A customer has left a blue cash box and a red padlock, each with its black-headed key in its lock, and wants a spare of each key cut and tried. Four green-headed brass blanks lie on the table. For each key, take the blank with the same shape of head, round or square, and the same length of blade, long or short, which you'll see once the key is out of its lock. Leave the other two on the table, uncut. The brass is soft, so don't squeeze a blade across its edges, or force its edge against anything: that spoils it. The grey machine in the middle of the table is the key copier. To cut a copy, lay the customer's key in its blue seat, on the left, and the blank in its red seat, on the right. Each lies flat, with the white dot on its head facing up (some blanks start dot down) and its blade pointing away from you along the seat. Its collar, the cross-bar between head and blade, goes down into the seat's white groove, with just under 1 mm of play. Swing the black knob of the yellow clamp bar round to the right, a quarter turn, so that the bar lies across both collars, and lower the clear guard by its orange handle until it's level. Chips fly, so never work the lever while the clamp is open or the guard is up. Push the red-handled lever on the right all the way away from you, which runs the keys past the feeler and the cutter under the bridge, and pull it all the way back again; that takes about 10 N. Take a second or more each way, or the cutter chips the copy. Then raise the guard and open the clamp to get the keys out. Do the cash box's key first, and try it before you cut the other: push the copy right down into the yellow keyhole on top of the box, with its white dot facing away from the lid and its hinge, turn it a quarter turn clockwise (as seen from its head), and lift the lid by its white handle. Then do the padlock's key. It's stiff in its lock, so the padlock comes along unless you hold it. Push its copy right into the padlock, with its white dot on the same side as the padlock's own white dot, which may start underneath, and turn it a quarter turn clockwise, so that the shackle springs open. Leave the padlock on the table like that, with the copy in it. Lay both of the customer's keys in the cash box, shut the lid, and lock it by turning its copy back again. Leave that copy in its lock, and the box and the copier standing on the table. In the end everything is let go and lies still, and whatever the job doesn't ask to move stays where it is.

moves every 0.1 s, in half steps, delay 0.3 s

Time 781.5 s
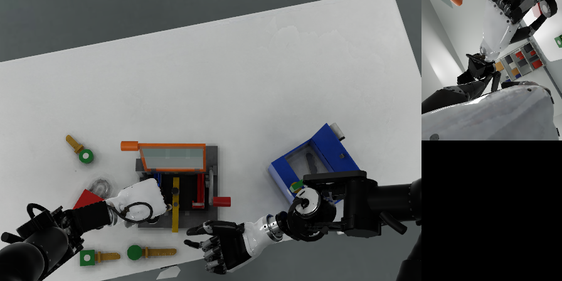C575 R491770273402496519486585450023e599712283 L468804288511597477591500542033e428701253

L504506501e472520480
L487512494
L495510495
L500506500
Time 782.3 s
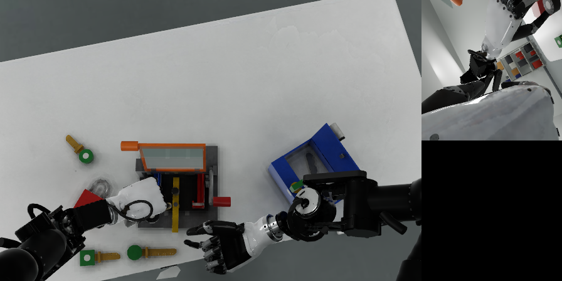C575 R491770273402496519486585450023e599712283 L469806289511597477590500543033e424705250

L500504500
L502506498
L502506498e489516489
L502506498e488516486
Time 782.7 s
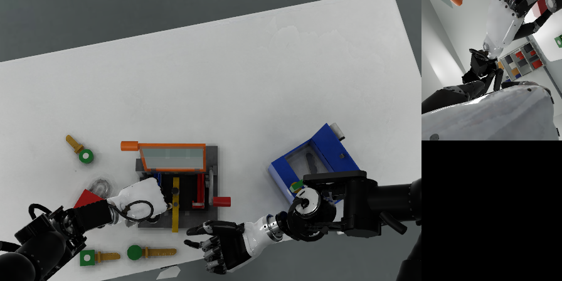C575 R491770273402496519486585450023e599712283 L468807289511597476590500544033e422707248

L500500500500500500490
L500500500
hold
hold
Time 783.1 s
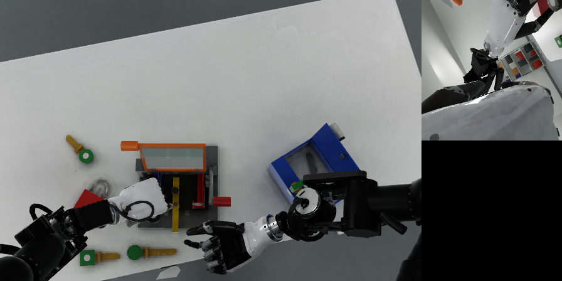C575 R491770273402496519486585450023e599712283 L468808289511597476590500543033e421709247

hold
L500500500500498500517
L500500500500498500517
L500500500500500500513
L500500500500500500505
hold
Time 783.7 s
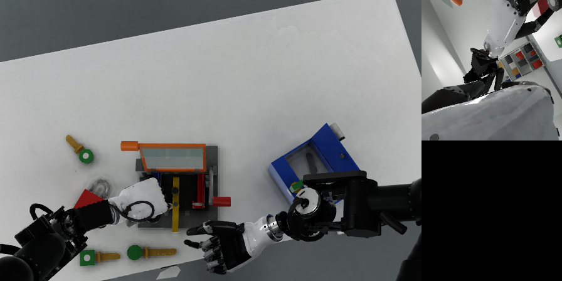C575 R491770273402496519486585450023e599712283 L468808289511597477590500543035e421709247

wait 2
L499478504
L497456508
L468440528504490499500
L440438543508478499500
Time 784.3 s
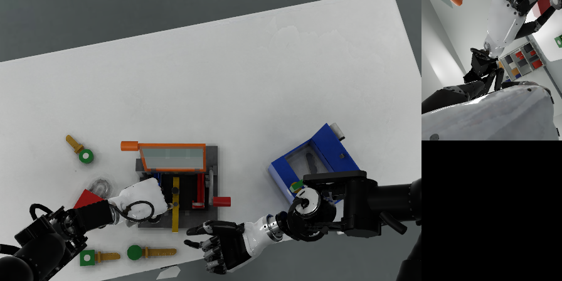C575 R491770273402496519486585450023e599712283 L468807288511597476590501543039e420708247

L409464561511460506500
L395488575513448510500e471500472
L395504579510442515500e486512484
L395518577507438521500
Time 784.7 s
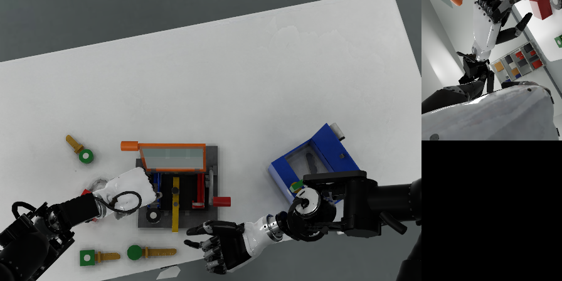C575 R491770273402496519486585450023e599712283 L461797295513597481585499553039e416702244

L409520583509444523500
L418526584509450525500
L439544567506464519500
L459560549504476515500
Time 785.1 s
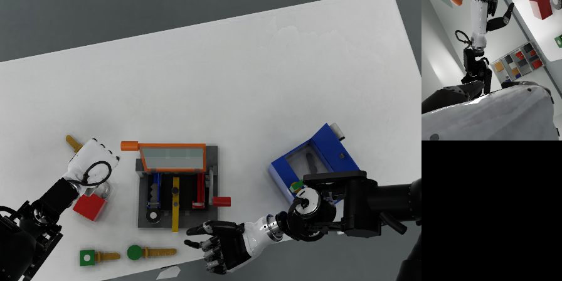C575 R491770273402496519486585450023e599712283 L439797312506600494555502584039e415703242

L483564520501488508500
L504558501
L509534495
L506514497
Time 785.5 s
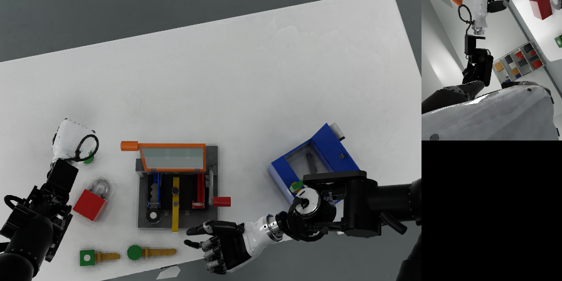C575 R491770273402496519486585450023e599712283 L425805325493600499532503595039e423713247

L504502501
hold
hold
hold
